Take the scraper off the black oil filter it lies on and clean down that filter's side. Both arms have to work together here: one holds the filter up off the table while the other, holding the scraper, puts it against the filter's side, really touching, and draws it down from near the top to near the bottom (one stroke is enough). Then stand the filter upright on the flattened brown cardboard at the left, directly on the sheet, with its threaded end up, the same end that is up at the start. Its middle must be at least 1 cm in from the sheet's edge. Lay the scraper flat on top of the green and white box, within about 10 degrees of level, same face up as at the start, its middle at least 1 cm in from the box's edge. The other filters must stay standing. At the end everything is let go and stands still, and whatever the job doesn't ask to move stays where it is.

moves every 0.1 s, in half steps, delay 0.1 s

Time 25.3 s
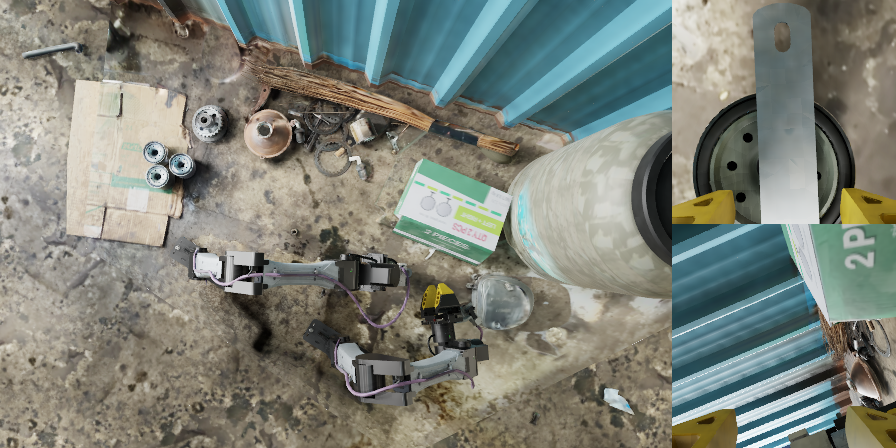C587 R562817229488513598470594483045 L533848233545590500496502400042

L497508497
L494508498
L494508498
L494506498
L494508498
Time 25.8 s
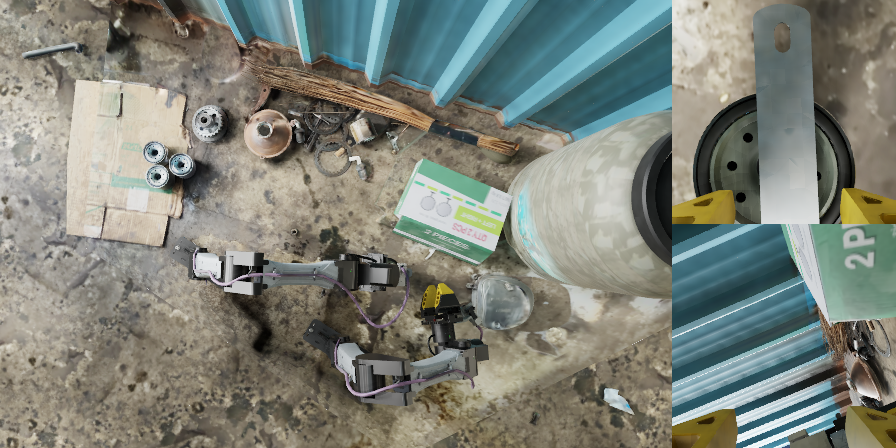C587 R562817229488513598470594483045 L533848233546589500496502400042

L494508498
L494506498499500504460
L494506498499500504460
L495508503499498504479
L495508503499498504480
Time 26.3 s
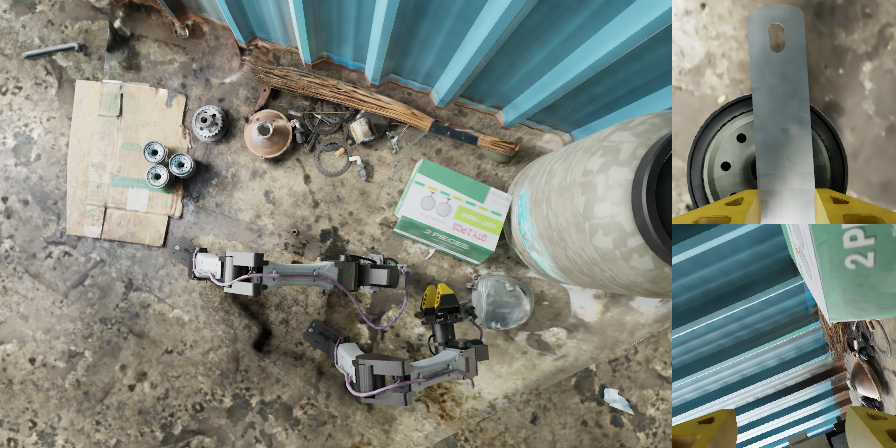C587 R562817229488513598470594483045 L533848232546589501496503400021

L495506503499498504480
L495506503
L495506503
L496506501
L496506501
L496506501
L497506501
L497506501
L497504501
L497504501
L497504501
L497504501
L497504501
L497504501
L498504499
L498504499
L498504499
R497500501 L497478501
R492500504 L497454501
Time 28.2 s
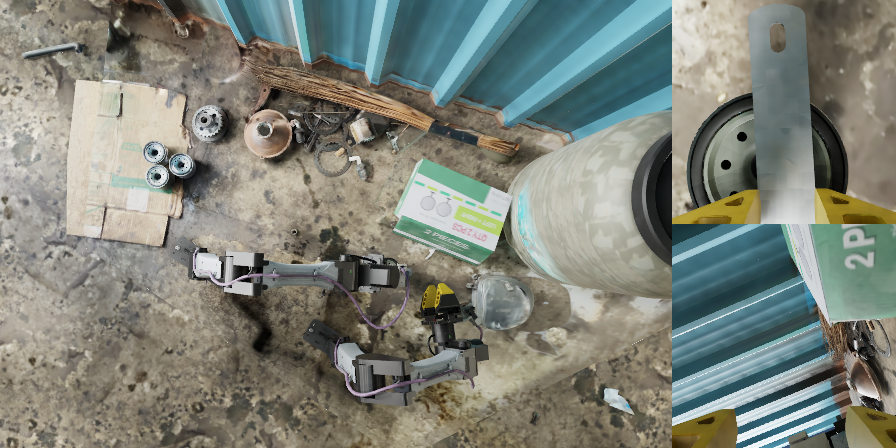C587 R562817229488514598470594483045 L533848232545589501497502400021

R490500505 L497424503497500503490
R486498506 L501398503491498501490
R487490509 L512378502489498495490
R482486511500500494500 L517378507475492492490
R478486516502500494500 L512392514466488496490
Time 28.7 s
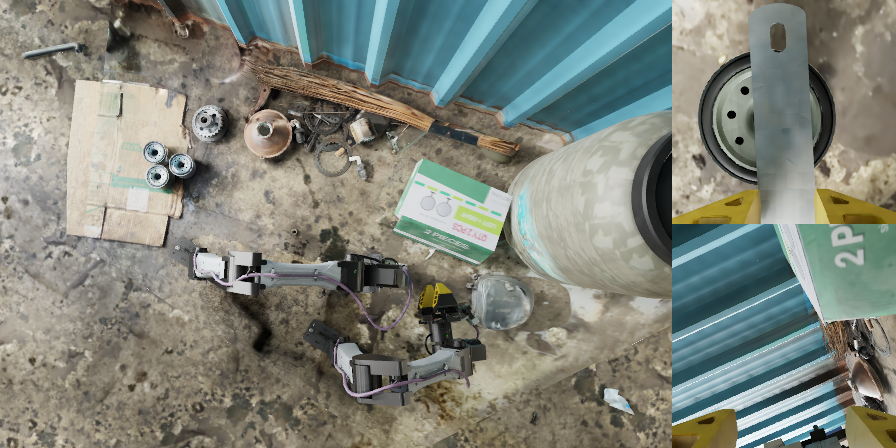C587 R561819229489514598467593483045 L529841232533594498497499400021

R476488518502500494500 L507418517456484499490
R477486520502500494500 L504434516453482502490
R478486523502500494500 L502436507450482499490
R478486523502500494500 L508430500449480495490
R476486524502500492500 L511424499449480490490
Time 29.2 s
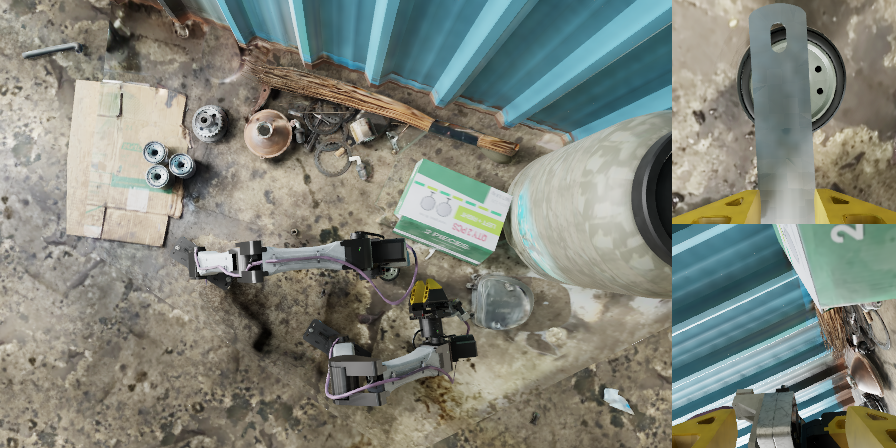C587 R554819232489514598466593483045 L526834238521596479513476404021

R480486525502502492500 L516422501448478486490
R480486525502502492500 L518424501447476482490
R484482526501502490500 L520424504448476480490
R486480525501502490500 L520426504448474478490
R484480526502504488500 L522418503452474473490
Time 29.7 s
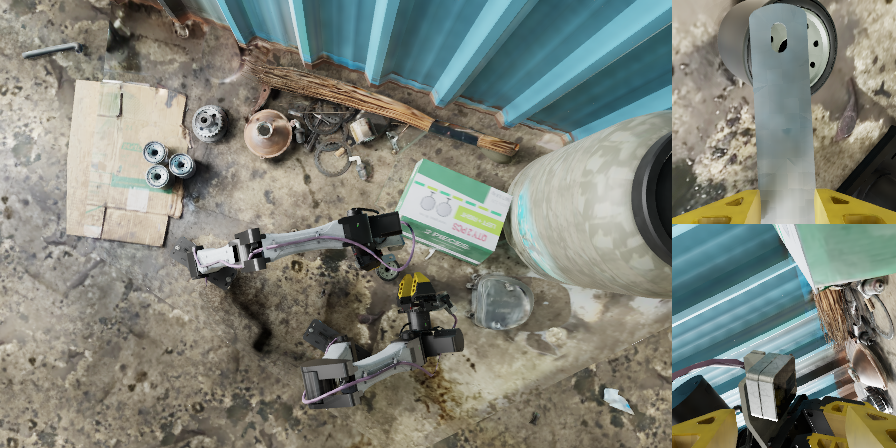C587 R547819237488514598465592483045 L522832241519587455534451420021

R480482525502504488500 L524408505454472467490
R480482525504504489500 L527392506456472459490
R482478526504504489500 L531376509458470452490
R482478526504504487500 L534372513460468448490
R480478525504506487500 L533376514462468446490
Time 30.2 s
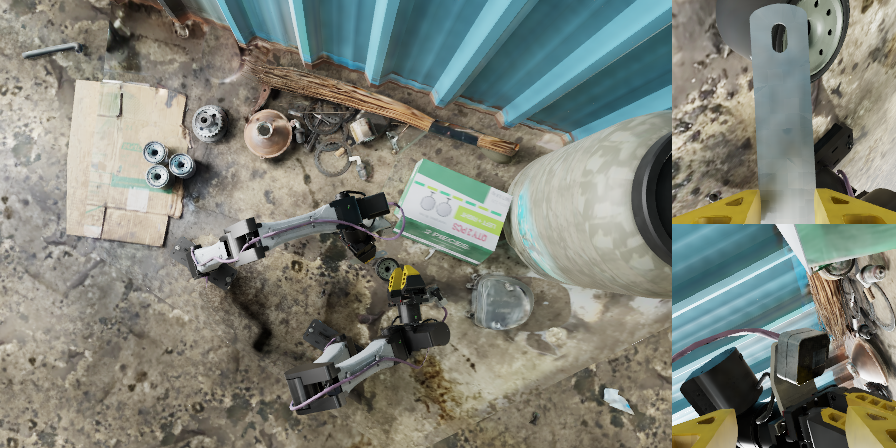C587 R540819241487514598464591482045 L519833243526573437554434447021

R480478523504506487500 L535378515462468446490
R483480522504506487500 L536378518465466445490
R485478521504506487500 L536376519468466442490
R495480515504506487500 L537378516480478444490
R496480513506506487500 L538372518483478440490
